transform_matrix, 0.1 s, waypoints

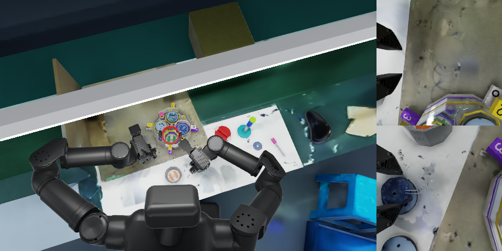R 293 -95 23, -1 1 -100, 71 -71 -2, 49. L 306 158 96, -1 0 -100, 47 -88 -1, 40. Camera 76 -48 1329, 32 1 -95, 6 -100 1
right matrix: 0.709 0.705 -0.009 0.293 0.705 -0.709 0.014 -0.095 0.003 -0.016 -1.000 0.023; gripper: 0.049
left matrix: 0.882 0.471 -0.013 0.306 0.471 -0.882 0.002 0.158 -0.010 -0.008 -1.000 0.096; gripper: 0.040

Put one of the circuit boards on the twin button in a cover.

right matrix: 0.708 0.706 -0.011 0.296 0.706 -0.708 0.008 -0.095 -0.002 -0.014 -1.000 0.019; gripper: 0.044
left matrix: 0.885 0.465 0.001 0.308 0.465 -0.885 -0.001 0.157 0.001 0.001 -1.000 0.095; gripper: 0.041
